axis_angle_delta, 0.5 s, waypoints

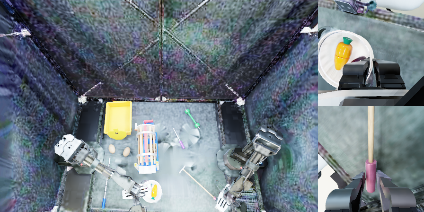R -235 -339 35, -23 9 -97, 75 -61 -23, 17. L -205 98 103, -15 -17 -97, -23 96 -13, 3. Camera -225 -6 1236, 45 2 -89, 2 -100 -1

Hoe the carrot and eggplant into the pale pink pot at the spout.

right position: -0.2 -0.1 0.2; rotation: 0.50 0.81 0.31 0.8; gripper: 0.0
left position: -2.0 -1.8 -1.5; rotation: 0.01 -0.08 1.00 4.4; gripper: 0.0
